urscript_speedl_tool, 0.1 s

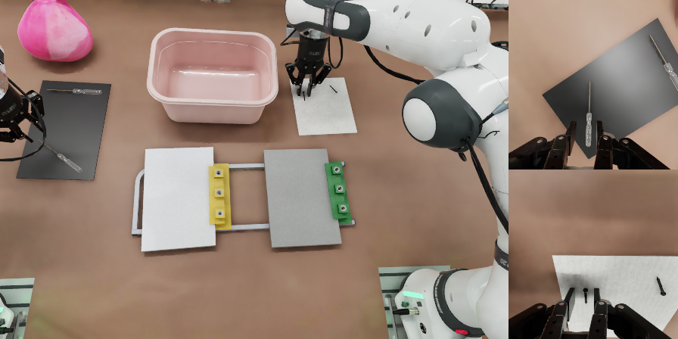R 240 843 601, 4 91 -42, 100 0 9, 25. L -443 742 371, 0 100 0, 56 -1 83, 27. Camera 859, 9 92 37, 99 -10 0

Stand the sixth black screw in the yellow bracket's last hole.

speedl(in_tool([0.000, 0.000, 0.000, 0.00, 0.00, 0.00]), a=5) # right
rq_move(255) # right
speedl(in_tool([0.000, 0.000, 0.000, 0.00, 0.00, 0.00]), a=5) # left
rq_move(172) # left
